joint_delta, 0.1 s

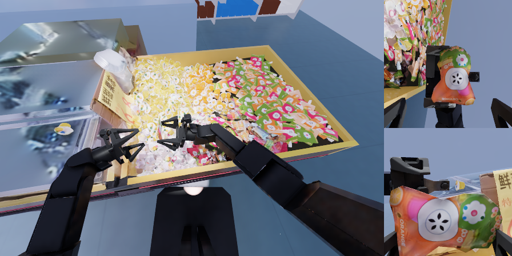R joints -24 5 46 -64 -19 58 -22, 444 144 321, -5 97 23, 99 9 -15, 87. L joints -21 -20 14 113 109 14 -58, 404 217 341, 59 -79 -16, 17 -7 98, 86. Torso joints 11. Base. Camera 216 25 747, 50 0 -87, 1 -100 1

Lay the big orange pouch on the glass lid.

R500500500500500500500494 L500519494488513490496502 B500500500
